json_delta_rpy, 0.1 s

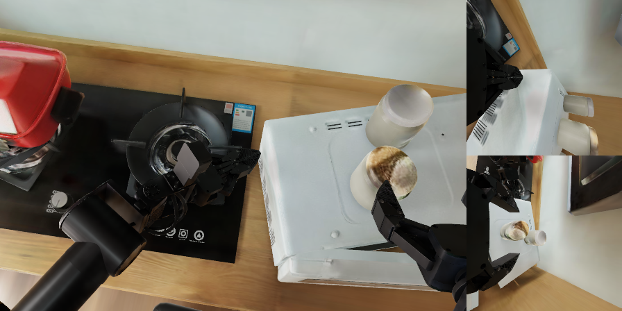R 371 -221 385, 79 14 -60, 16 -99 -1, 103. L 456 18 133, 67 -62 -41, -68 -73 0, 0. Camera 158 -10 890, 36 8 -93, 23 -97 0

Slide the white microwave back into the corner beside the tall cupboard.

{"left": {"position": {"x": -1.5, "y": -0.4, "z": 0.5}}}
